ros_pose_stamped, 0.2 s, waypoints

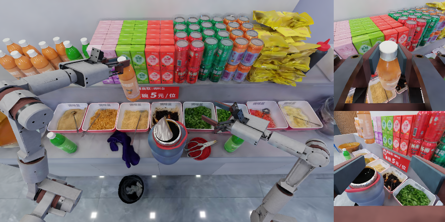R 709 -194 406, 64 72 -26, 75 -67 -1, 78. L 821 117 539, 80 -41 -43, -45 -89 1, 29. Base. Camera 395 -40 882, 54 1 -84, 0 -100 -1
right_pose: {position: {x: 0.7093, y: -0.1935, z: 0.4061}, orientation: {x: -0.725, y: -0.321, z: -0.554, w: 0.253}}
right_gripper: {position: 0.0777}
left_pose: {position: {x: 0.8213, y: 0.1166, z: 0.5387}, orientation: {x: 0.824, y: -0.193, z: 0.518, w: 0.126}}
left_gripper: {position: 0.0285}
base: {forward: 0.0000, left: 0.0000, turn_left: 0.000}

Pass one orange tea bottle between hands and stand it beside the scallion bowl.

right_pose: {position: {x: 0.7153, y: -0.1708, z: 0.4203}, orientation: {x: -0.721, y: -0.331, z: -0.550, w: 0.261}}
right_gripper: {position: 0.0780}
left_pose: {position: {x: 0.8114, y: 0.0897, z: 0.5440}, orientation: {x: 0.818, y: -0.214, z: 0.514, w: 0.140}}
left_gripper: {position: 0.0000}
base: {forward: -0.0001, left: 0.0001, turn_left: 0.000}
